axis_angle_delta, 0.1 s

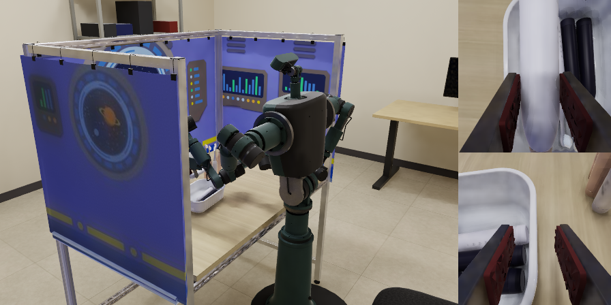R 404 -1 84, 76 15 -64, 8 -99 -13, 26. L 456 127 136, 3 -43 -90, -100 -8 0, 23. Camera -716 1440 885, 56 -76 -34, -81 -59 0

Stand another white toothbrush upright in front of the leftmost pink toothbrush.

right position: 0.0 0.0 0.3; rotation: 0.84 0.54 0.02 0.3; gripper: 2.6
left position: 0.0 0.0 0.0; gripper: 0.0
